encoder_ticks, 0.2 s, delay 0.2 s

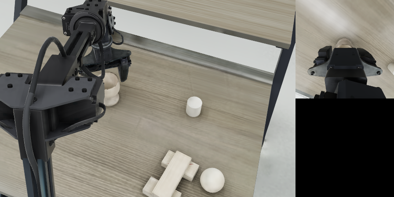R joints 18 25 -5 -1 68 -18, 368 124 66, 1 0 -100, 61 -79 1, 56. Camera -20 -124 593, 56 23 -80, 38 -92 0
2258,2336,1996,2036,2818,1838,56

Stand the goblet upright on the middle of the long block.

2253,2343,2021,2034,2791,1842,56
